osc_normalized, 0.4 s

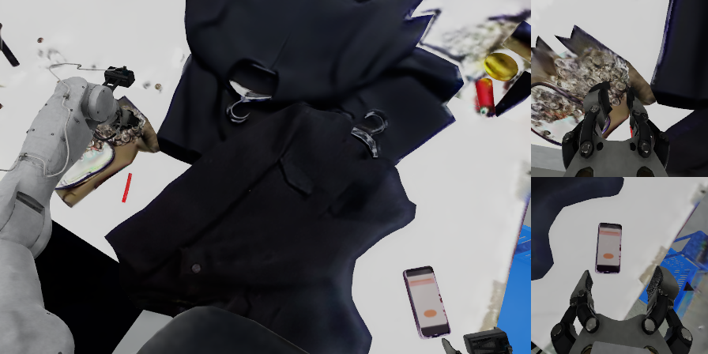R 378 -386 114, 66 40 -64, 61 -78 15, 99. L 482 583 49, 30 9 -95, 26 -97 -1, 27. Camera 189 1 1012, 32 17 -93, 47 -88 0

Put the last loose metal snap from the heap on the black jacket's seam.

[0.000, 0.000, 0.000, 0.000, 0.000, 0.000, -0.66, -0.002, 0.001, -0.003, 0.000, 0.004, 0.001, 0.55]
